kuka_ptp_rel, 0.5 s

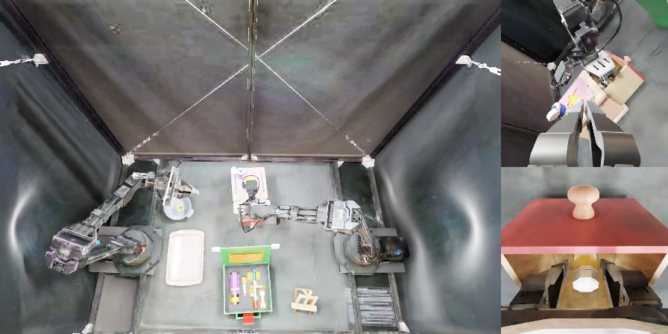R joints -12 27 -1 -26 58 85, 181 -9 48, 38 4 -92, -8 100 1, 43. L joints 73 -24 51 -79 68 -17, 173 202 244, -4 -94 -34, -64 29 -71, 0. Camera -204 20 1248, 43 -2 -90, 0 -100 2

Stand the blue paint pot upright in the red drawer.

R: PTP_REL {A1 1.45, A2 -3.63, A3 -1.61, A4 1.17, A5 5.37, A6 -1.16}
R: GRIP(43.5)
